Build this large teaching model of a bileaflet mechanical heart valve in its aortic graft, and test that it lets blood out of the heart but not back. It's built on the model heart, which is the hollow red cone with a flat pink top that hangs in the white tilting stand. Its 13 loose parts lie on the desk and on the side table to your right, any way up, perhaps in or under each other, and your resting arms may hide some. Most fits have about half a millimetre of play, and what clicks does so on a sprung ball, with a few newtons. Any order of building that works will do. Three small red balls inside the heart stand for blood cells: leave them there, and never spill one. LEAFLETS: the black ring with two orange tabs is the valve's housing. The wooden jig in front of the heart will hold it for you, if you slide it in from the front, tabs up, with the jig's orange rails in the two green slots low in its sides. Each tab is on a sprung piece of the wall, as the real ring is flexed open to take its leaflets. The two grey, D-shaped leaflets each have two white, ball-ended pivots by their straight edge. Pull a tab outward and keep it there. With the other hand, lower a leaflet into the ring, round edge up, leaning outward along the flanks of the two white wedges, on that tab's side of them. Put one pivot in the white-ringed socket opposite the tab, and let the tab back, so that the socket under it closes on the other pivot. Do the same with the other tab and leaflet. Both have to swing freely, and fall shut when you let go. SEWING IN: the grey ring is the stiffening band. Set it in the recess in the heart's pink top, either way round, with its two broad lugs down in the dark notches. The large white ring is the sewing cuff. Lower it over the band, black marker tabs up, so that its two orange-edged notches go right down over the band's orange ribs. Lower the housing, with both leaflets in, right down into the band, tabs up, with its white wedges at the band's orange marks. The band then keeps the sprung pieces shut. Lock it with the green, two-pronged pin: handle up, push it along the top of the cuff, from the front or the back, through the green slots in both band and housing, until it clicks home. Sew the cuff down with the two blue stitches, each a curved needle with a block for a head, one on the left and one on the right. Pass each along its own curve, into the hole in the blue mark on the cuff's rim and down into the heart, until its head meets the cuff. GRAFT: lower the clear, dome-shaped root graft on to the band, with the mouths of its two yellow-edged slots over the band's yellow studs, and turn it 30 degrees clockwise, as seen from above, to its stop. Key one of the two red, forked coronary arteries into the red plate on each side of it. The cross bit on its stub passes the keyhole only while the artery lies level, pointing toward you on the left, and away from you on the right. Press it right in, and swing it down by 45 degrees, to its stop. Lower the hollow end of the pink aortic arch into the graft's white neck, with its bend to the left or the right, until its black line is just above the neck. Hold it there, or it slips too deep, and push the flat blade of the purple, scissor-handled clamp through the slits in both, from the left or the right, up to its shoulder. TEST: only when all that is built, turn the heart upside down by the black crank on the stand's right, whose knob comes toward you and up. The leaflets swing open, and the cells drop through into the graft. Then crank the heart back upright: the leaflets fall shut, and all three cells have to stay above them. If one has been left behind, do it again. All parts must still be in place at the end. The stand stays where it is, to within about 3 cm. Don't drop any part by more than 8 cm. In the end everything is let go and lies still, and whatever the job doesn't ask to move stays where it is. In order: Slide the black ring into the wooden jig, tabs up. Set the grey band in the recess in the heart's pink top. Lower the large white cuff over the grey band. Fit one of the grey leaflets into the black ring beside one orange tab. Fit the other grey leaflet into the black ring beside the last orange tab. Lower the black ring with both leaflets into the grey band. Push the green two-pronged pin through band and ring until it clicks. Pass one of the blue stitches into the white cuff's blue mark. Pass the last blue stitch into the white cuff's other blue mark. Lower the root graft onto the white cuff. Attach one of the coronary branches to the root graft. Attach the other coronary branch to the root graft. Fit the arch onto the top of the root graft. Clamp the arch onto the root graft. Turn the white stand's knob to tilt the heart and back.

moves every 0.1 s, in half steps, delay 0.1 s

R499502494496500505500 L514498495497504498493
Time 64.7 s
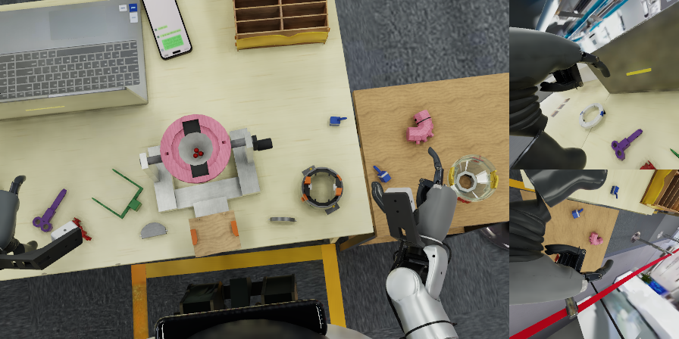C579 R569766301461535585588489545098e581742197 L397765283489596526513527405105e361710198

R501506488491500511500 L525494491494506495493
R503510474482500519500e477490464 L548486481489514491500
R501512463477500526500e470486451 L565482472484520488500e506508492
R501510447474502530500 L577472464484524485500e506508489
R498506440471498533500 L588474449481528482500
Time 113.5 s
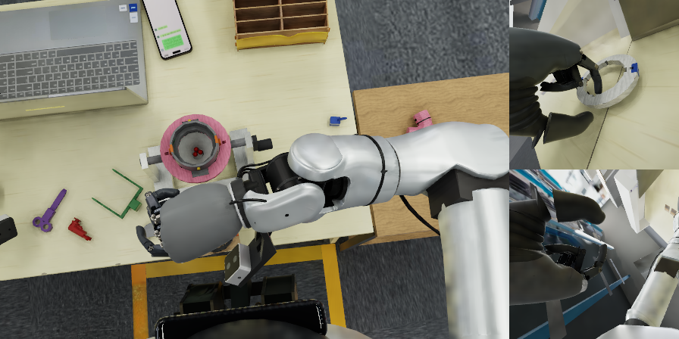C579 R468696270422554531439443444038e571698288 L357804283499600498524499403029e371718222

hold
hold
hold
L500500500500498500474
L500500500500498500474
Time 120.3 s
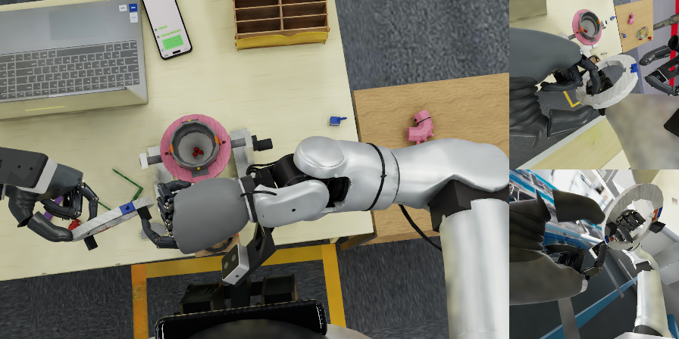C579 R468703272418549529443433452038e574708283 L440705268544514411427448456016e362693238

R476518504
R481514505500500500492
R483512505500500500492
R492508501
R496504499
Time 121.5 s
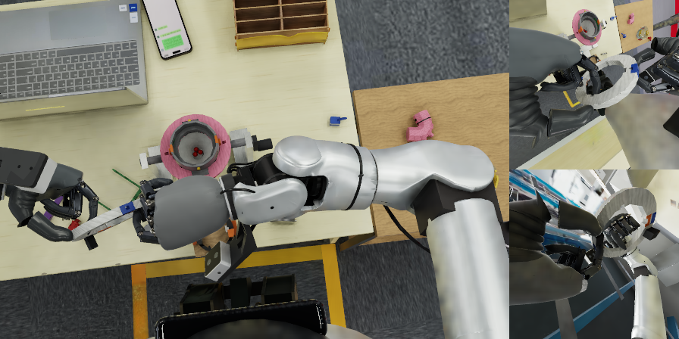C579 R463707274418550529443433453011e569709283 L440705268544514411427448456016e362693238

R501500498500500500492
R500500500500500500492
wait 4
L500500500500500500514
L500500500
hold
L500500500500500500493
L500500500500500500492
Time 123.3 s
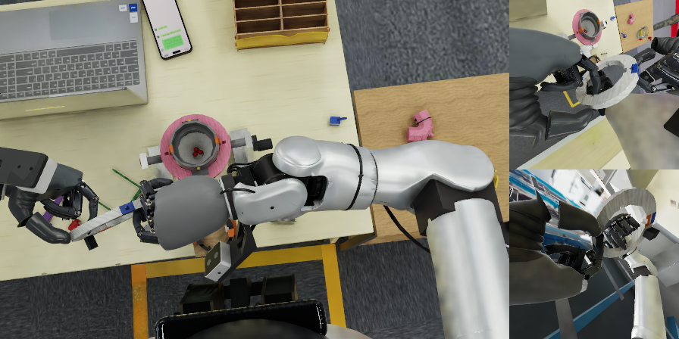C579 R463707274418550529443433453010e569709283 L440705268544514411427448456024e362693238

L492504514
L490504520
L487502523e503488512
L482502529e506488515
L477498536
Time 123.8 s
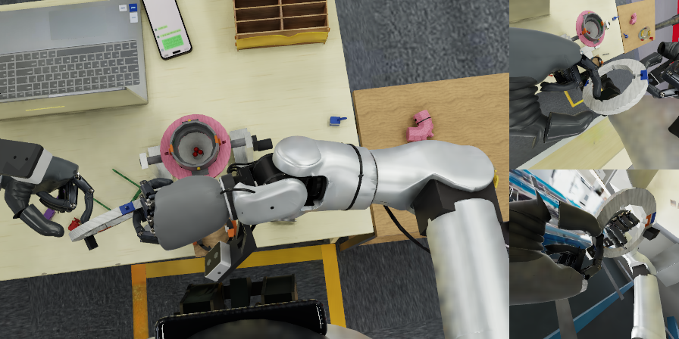C579 R463707274418550529443433453010e569709283 L437707272543514411427447456027e363692240

L485500529
L488502521
L496500512
L501498506
hold
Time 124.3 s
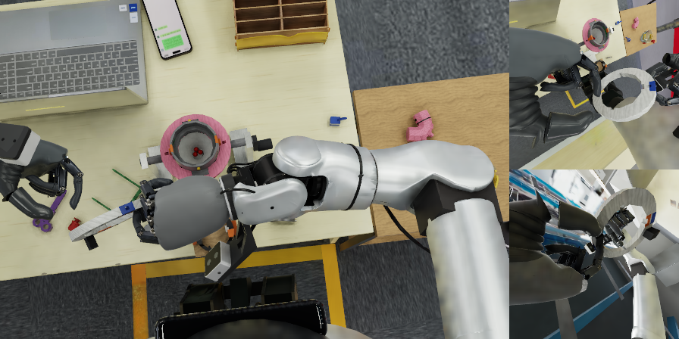C579 R463707274418550529443433453010e569709283 L433707277543514411427448456027e365693242

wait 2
L505510509497496498500
L510522516494492498500
R499496504490504503492 L521548529490484497500
R498492509481508508492 L529566538488480496500
R497490520466514514492 L538588540484476495500
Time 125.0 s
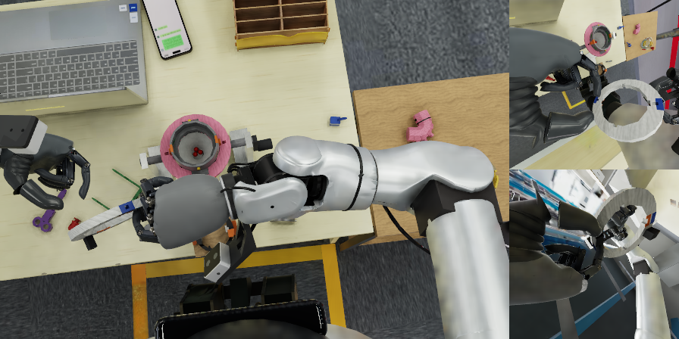C579 R462706274418550528443430457010e569711282 L436713282551510415430447452027e368697243

R498488529454520517492 L543600539481474495500
R500494538446524516492 L543608529482476496500
R504500544444526517492e498558458 L542606521484476498500
R509510550442526516492e500558454 L538596510484480498500e541544499
R512516550442526516492 L533586503486484499500e538536500
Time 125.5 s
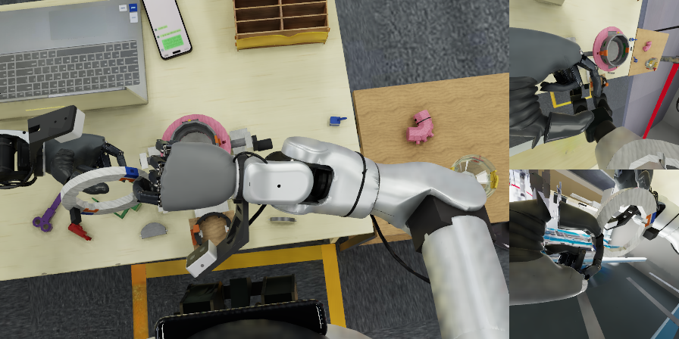C579 R463704283416549523451413503010e569721275 L445738291569499428441442444027e379711244

R518528555442528513492 L526566503492486501500
R522536553442528513492 L524556499493488499500
R528548552441528510492 L517540495493492499500
R530558552443528508492 L512530494494496501500
R536570548442528506492 L507516498
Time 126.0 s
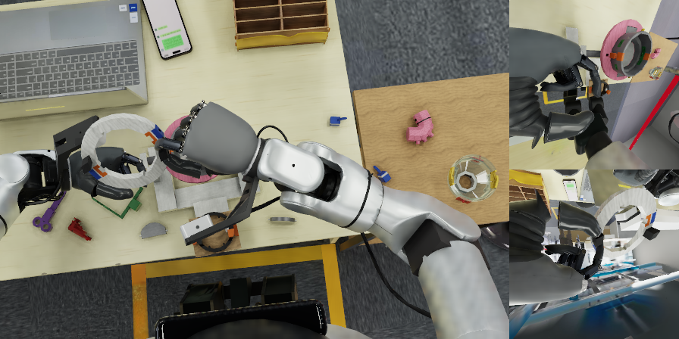C579 R468712297415550518469425558010e571732264 L450752291577494436447437443027e385717243

R541578542442528506492 L504506498
R544588535441528504492
R546594529441526504492
R548594517445524502492
R545592510449522500492
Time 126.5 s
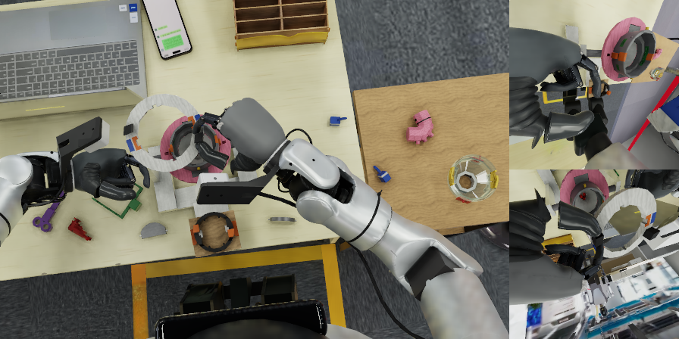C579 R480735307416554510493470595010e573740251 L451753291577494436447437443027e386718243

R537578501459518501492
R531564499469514501492
R517546498484506500492
R506532499
R500516500e491504488
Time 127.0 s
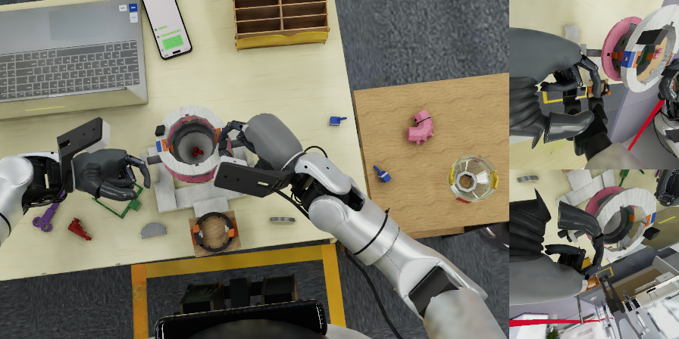C579 R486749308417555506502492600010e575743243 L451753291577494436447437443027e386718243

R498506499e492504491
hold
hold
hold
R500504500
R500508500
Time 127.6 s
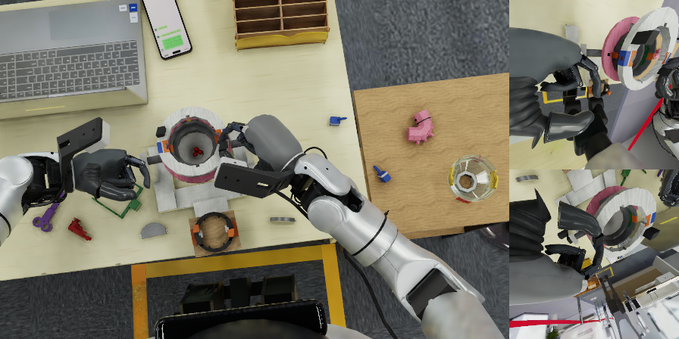C579 R486750308417556506502492600010e574744242 L451753291577494436447437443027e386718243

R500508500
R498506499
R498504499
R498504499
R498504499
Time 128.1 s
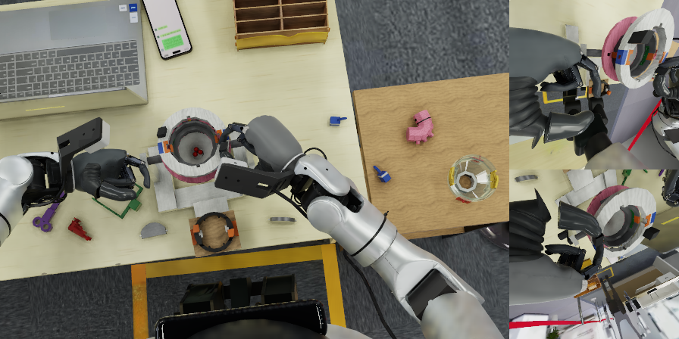C579 R486752308417555506502492600010e574744242 L451753291577494436447437443027e386718243

R500506497
R500506497
R498508499
R500510500
R500510500
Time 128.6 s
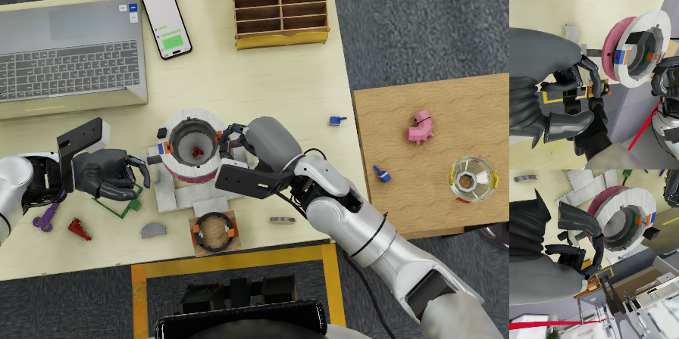C579 R486753308417555506502492600010e574744242 L451753291577494436447437443027e386718243

R498510499
R498510499
R501508498
R501506498
R498506499
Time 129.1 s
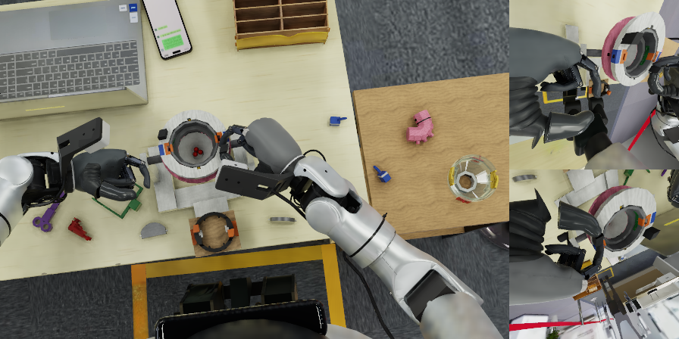C579 R486755308417555506502493600010e574744241 L451753291577494436447437443027e386718243

R498506499
R498506499
R500504500
R500508500
R498510499
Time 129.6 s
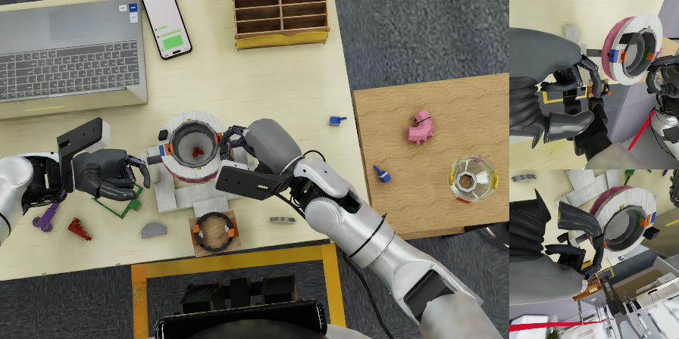C579 R486756308417555506502492600010e573744241 L451753291577494436447437443027e386718243

R498512499
R500500500
R500500500
hold
hold
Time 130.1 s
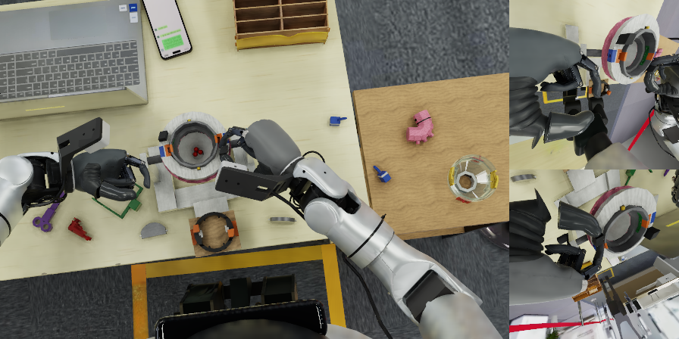C579 R486757308417555506502493600010e573744241 L451753291577494436447437443027e386718243

hold
hold
R500504500
R501508498
R501508498
R501508498
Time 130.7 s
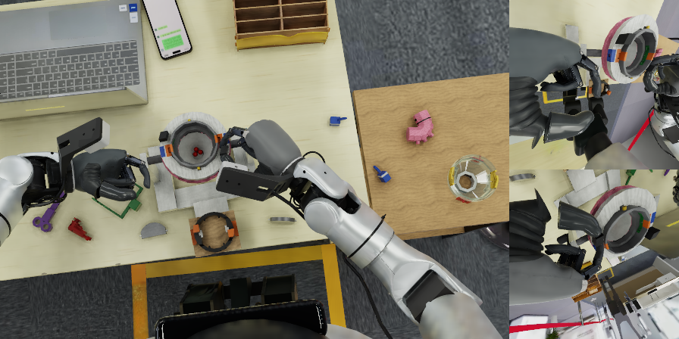C579 R486758308417555506502492600010e573744241 L451753291577494436447437443028e386718243

R498508499
R498508499
R501506498
R501506498
R498506499
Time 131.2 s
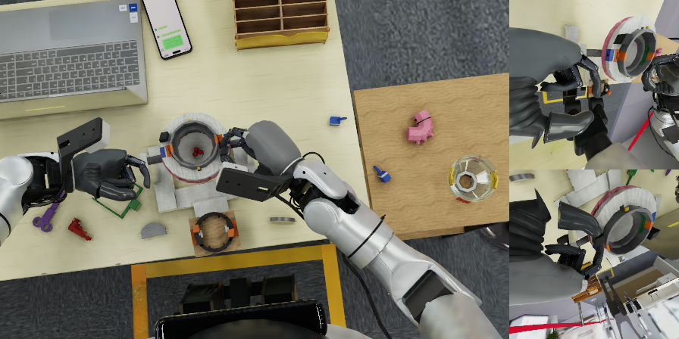C579 R486759308417555506502492600010e573744241 L451753291577494436447437443028e386718243

R498508499
R500506500
R500500500
hold
hold
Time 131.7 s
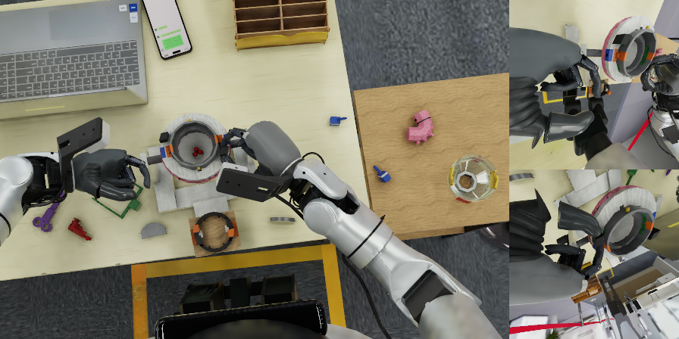C579 R486759308417555506502492600010e573744241 L451753291577494436447437443028e386718243

hold
R500500500500500500514
R500500500500500500511
R500500500500500500506
hold
hold
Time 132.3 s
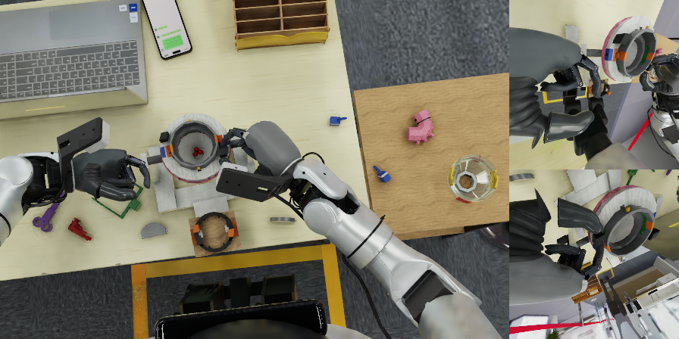C579 R486759308417555506502492600016e573744241 L451753291577494436447437443028e386718243

hold
R500500503
R499500504
R506498505
R513494505
R522490507
R525488507
R532488507
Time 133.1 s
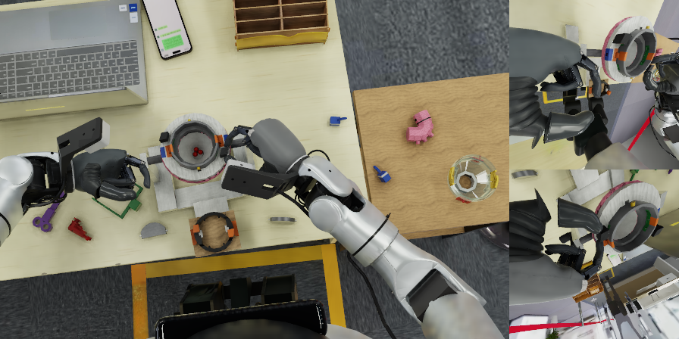C579 R489758309417555506502492600016e575744241 L451753291577494436447437443028e386718243

R538486507
R533490506
R526492505
R513496503
R504498501
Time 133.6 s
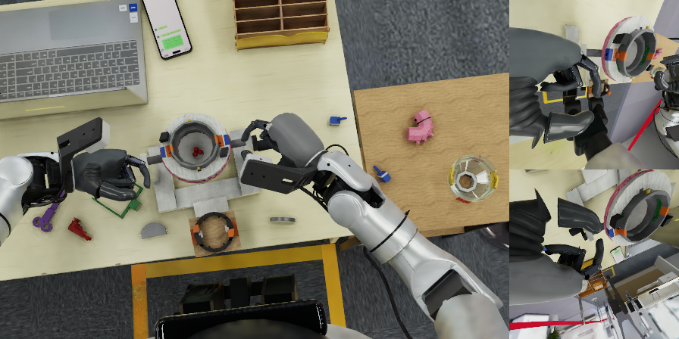C579 R496756310417555506502492600016e581743241 L451753291577494436447437443028e386718243

hold
hold
R506510492501502496500
R514522485500504490500
R528546471501506483507
R536564460501508476507
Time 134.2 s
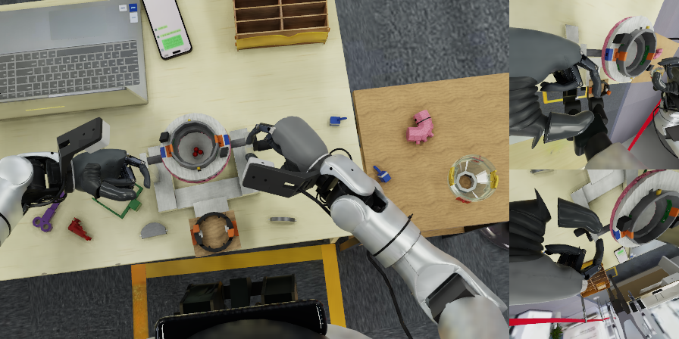C579 R499759309420560508504491600017e583743239 L451753291577494436447437443028e386718243

R544584448499508472508
R546590442501506473506
R545594436501504473507
R543596435501504473506
R538586438500502477500
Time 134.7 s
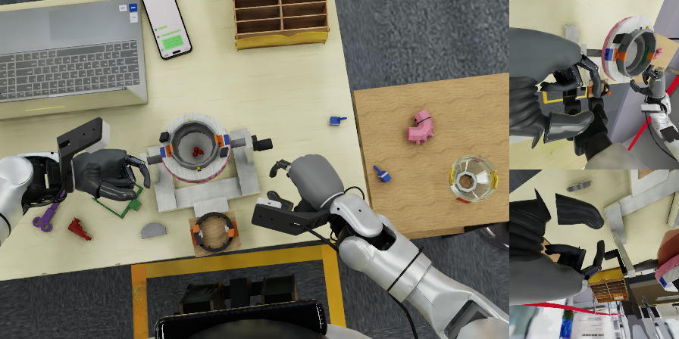C579 R510779296437577515508487599026e589743228 L451753291577494436447437443028e386718243

R532576443499498482500
R526560454501498486500
R519548459501498488500
R513534470501498493500
R509524479499498494500
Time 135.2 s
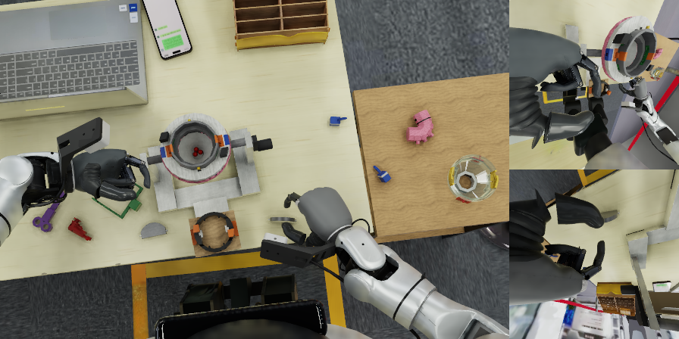C579 R517795284448584516505485599028e592743221 L451753291577494436447437443028e386718243

R506512489
R501506496
hold
hold
hold
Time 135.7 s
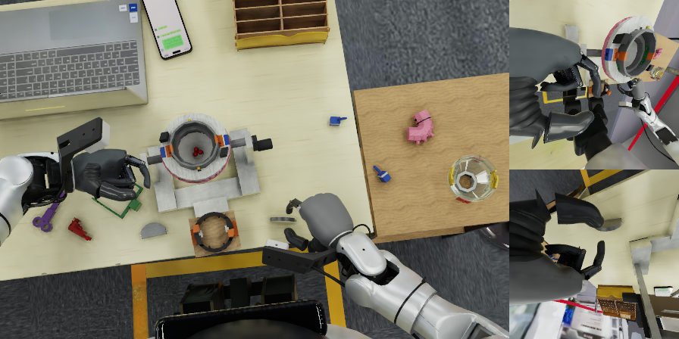C579 R517797282450585515504485599028e592743221 L451753291577494436447437443028e386718243

hold
R493512502
R486524505
R481528505499498502500
R479528507
R484522508500498500495
R488516506500498500495
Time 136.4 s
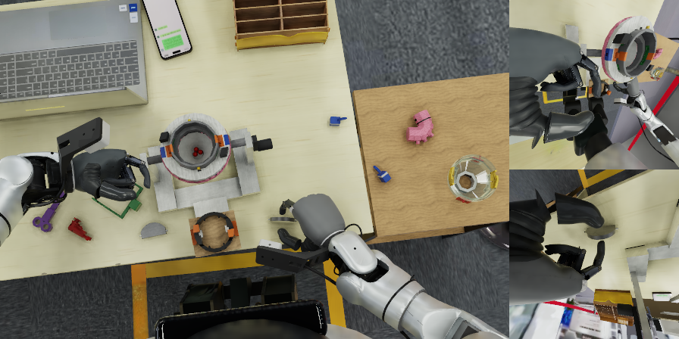C579 R514804283450585514503486599028e586745222 L451753291577494436447437443028e386718243

R492510504502500501491
R493508502499500502493
R496504502
hold
hold
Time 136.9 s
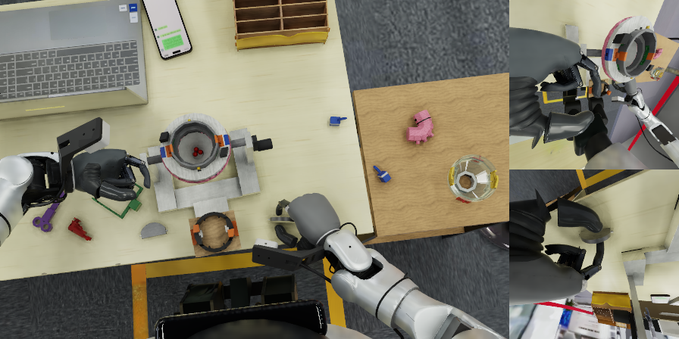C579 R513806283449585513503486599019e584746224 L451753291577494436447437443028e386718243

hold
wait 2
R500500500500500500482
R500500500500500500482
hold
hold
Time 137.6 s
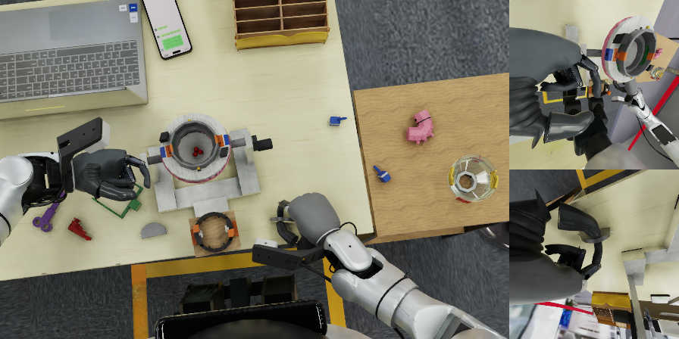C579 R512806283449585513503486599006e584745224 L451753291577494436447437443028e386718243

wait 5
R500486500
R500472500
R501462498
R502460497
R503466500
R503474500
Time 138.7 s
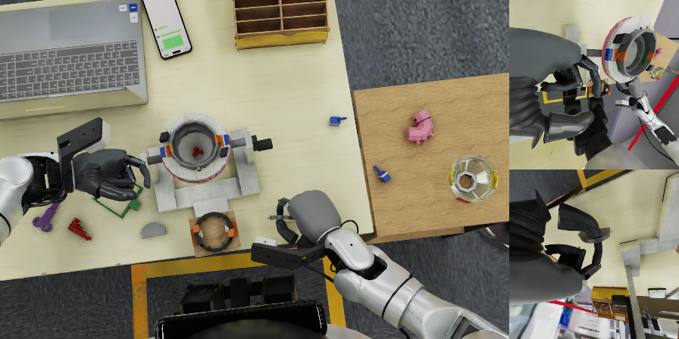C579 R512798283449585513503486599006e588744223 L451753291577494436447437443028e386718243

R503488500
R503496500
hold
hold
R490490497 L496500492505494497500
R477480494496500502496 L495502483509488495500
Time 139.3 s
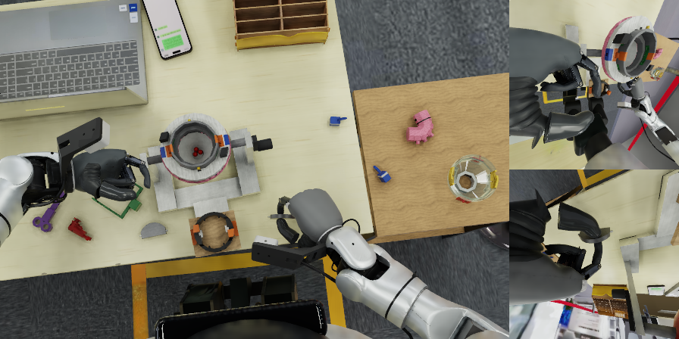C579 R512796284449585513503486599006e589744223 L451753291577494437448438442028e385719242

R455458493490498503496 L495512471518474494506
R441440492486496502496 L497520465525464494506
R440410496485492503496 L503542464526458500506
R446394498480488502496e465510508 L508556473528454504500
R432414505482482501496e437514519 L521570473528452507500
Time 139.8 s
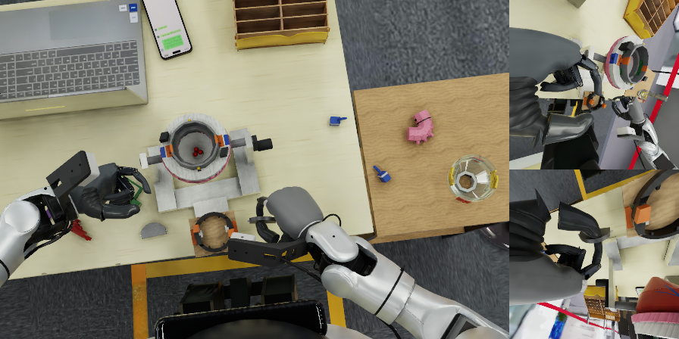C579 R501782281449586499498500600006e584745225 L451758287593504463468455416033e381724227

R415442507480478502496 L531582471527452508500
R415472505486482502496 L546578460521462509500
R421492504494488501496 L555574456515470510500
R434504494496490499496e429502500 L555554462512482507500
R448502495498492499496e436502491 L553540465506490505500e560528468
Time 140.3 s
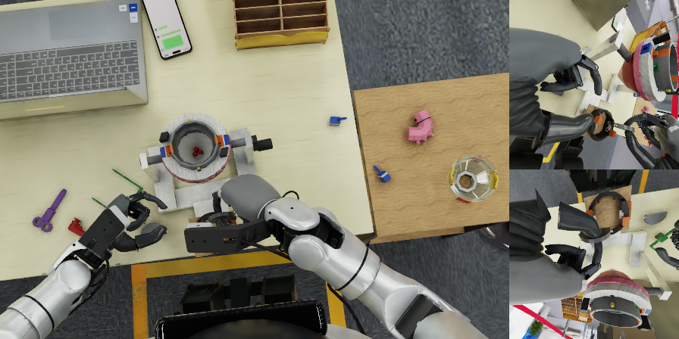C579 R480773281452585480482513598006e568747232 L460778279598519501506476403033e393735213

R471510492 L539522477506494502500e545520475
R489518494 L530518478503496500500
R498514496 L516508490
R501506496e494502488 L507502498
Re493502489
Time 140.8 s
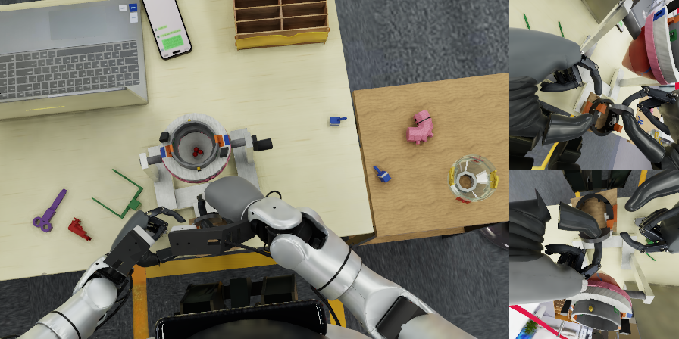C579 R476775280452585478481514597006e561747231 L465781276598521505509480403033e401738209

hold
hold
hold
L514502501
L526506503
L530504503
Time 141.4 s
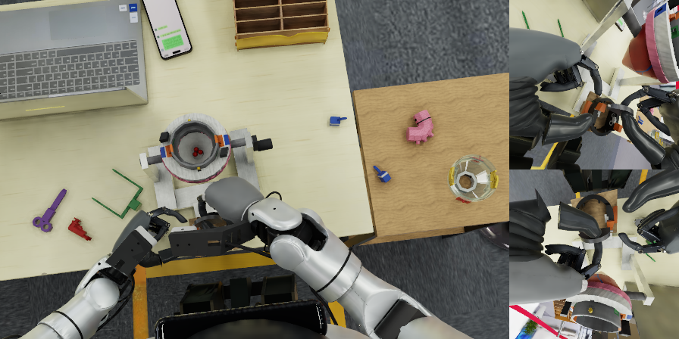C579 R476775280452585478481514597006e561747230 L466782276598521505509479403033e402739209

L528502504
L522502504500500500493
L518502504500500500493
L510500503
L504498501
